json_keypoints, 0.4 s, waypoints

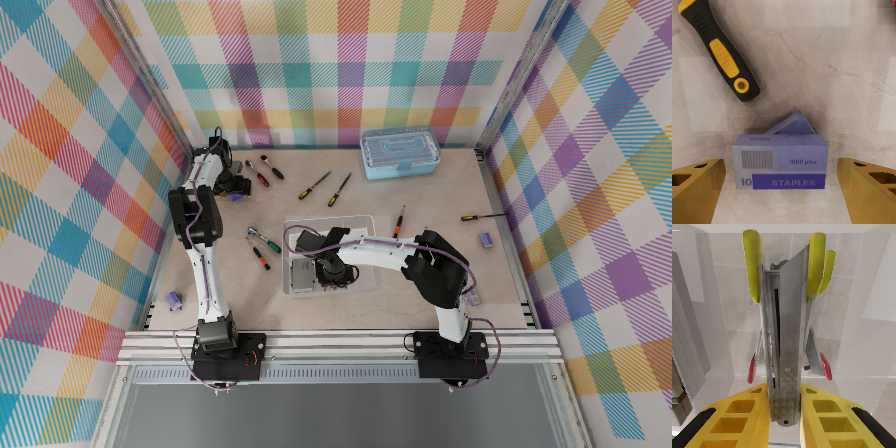R 172 16 51, 1 2 -100, 10 -99 -2, 16. L 513 365 26, 18 -1 -98, -1 -100 1, 73. Camera -162 6 950, 51 0 -86, 0 -100 -1
{"right": {"points": [171.3, 12.7, 171.3, 170.7, 33.4, 51.7, 174.2, -2.4, 50.9]}, "left": {"points": [491.7, 366.0, 144.6, 512.7, 318.6, 26.9, 513.3, 411.4, 26.1]}}

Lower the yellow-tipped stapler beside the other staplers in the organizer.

{"right": {"points": [172.8, 16.8, 159.9, 171.6, 26.8, 39.8, 173.9, 5.7, 39.9]}, "left": {"points": [494.9, 365.6, 147.4, 518.2, 317.8, 30.0, 518.9, 411.8, 29.5]}}
